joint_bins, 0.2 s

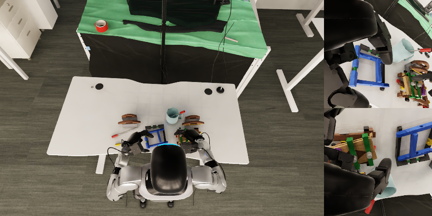R joints 5 -35 14 -13 -28 -3 22, 227 -96 89, -17 48 -86, 86 50 11, 100, tips -5 22 130, -8 141 125, -44 44 62. L joints 14 27 -7 -16 11 -3 -17, 213 76 129, -8 -79 -60, -94 26 -21, 64, tips 12 -44 132, 11 -117 136, -33 -36 59. Camera -133 37 1129, 50 -3 -87, -1 -100 2

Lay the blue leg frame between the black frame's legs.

128 128 128 128 128 128 128 255 128 128 128 128 128 128 128 128 128 109 132 119 147 140 111 128 68 130 117 127 130 139 127 128 128 128
